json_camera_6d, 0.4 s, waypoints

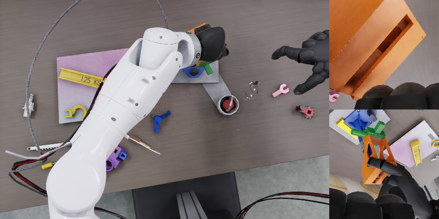R 294 -88 785, -59 55 59, 45 83 -33, 73, tips -17 -96 203, -8 -192 200, -3 -123 118, 10 -123 107, 23 -120 99. L 110 -175 934, -7 -5 100, 89 -46 4, 51, tips -34 109 200, -30 173 200, -27 122 116, -12 121 111, 6 120 104. Camera 1167, 0 -8 -100
{"right": {"position": [0.294, -0.088, 0.785], "rotation": [0.671, -0.072, 0.738, 0.448, 0.833, -0.326], "gripper": 0.073, "thumb": [-0.017, -0.096, 0.203], "index": [-0.008, -0.192, 0.200], "middle": [-0.003, -0.123, 0.118], "ring": [0.010, -0.123, 0.107], "little": [0.023, -0.120, 0.099]}, "left": {"position": [0.110, -0.175, 0.934], "rotation": [-0.452, -0.889, -0.080, 0.889, -0.455, 0.038], "gripper": 0.051, "thumb": [-0.034, 0.109, 0.200], "index": [-0.030, 0.173, 0.200], "middle": [-0.027, 0.122, 0.116], "ring": [-0.012, 0.121, 0.111], "little": [0.006, 0.120, 0.104]}}

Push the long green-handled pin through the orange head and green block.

{"right": {"position": [0.294, -0.088, 0.785], "rotation": [0.672, -0.071, 0.737, 0.447, 0.833, -0.327], "gripper": 0.075, "thumb": [-0.017, -0.097, 0.203], "index": [-0.007, -0.191, 0.200], "middle": [-0.003, -0.123, 0.118], "ring": [0.010, -0.123, 0.107], "little": [0.024, -0.120, 0.099]}, "left": {"position": [0.112, -0.175, 0.933], "rotation": [-0.513, -0.855, -0.078, 0.855, -0.517, 0.035], "gripper": 0.010, "thumb": [-0.035, 0.109, 0.200], "index": [-0.030, 0.173, 0.200], "middle": [-0.027, 0.122, 0.116], "ring": [-0.012, 0.121, 0.111], "little": [0.006, 0.120, 0.104]}}
